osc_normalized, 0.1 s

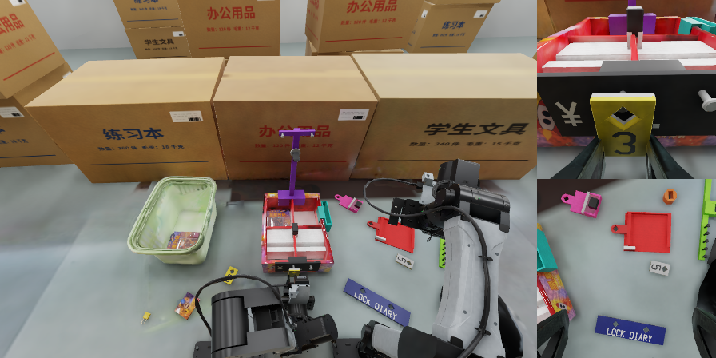R 251 -309 294, 43 -17 -89, -37 -93 -1, 98. L 196 -2 54, 98 0 -20, -1 -100 -2, 33. Camera -71 69 822, 68 1 -73, -1 -100 -2

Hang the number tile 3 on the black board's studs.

[0.000, 0.000, 0.000, 0.000, 0.000, 0.000, -1.00, 0.021, -0.002, 0.003, -0.036, -0.001, 0.001, 0.55]
